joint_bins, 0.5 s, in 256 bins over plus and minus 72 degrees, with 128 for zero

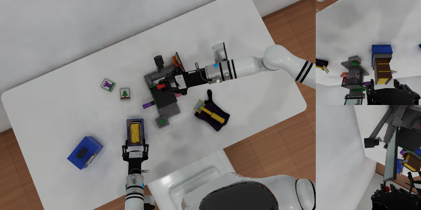R joints 37 76 -131 -77 -30 -40 236, 406 -17 280, 27 90 -34, -84 5 -54, 21. L joints 37 -105 126 123 -18 -29 191, 280 156 133, 72 -31 -62, 40 92 0, 57. Camera 275 76 1087, 10 -6 -99, -44 -90 1

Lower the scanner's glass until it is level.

104 141 134 118 119 131 94 80 113 151 111 134 105 117 105 239
